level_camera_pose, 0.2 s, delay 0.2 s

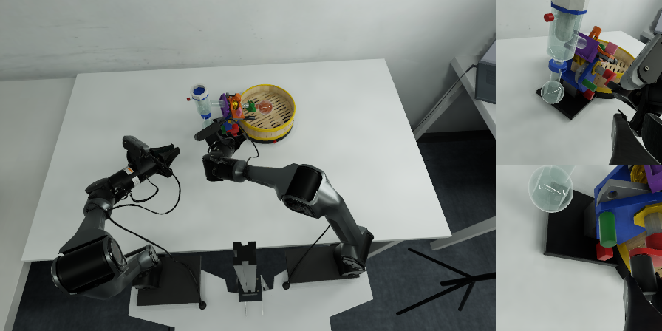R -72 812 521, 13 62 78, 83 -50 25, 15. L -230 719 427, 64 27 72, 77 -22 -59, 15. Camera 924, -1 89 46, 100 1 0
R482703380513562578583450525015 L443680357564527572577478441015

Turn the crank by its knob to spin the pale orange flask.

R482702381514561578584450524011 L443680357564527572577478440016
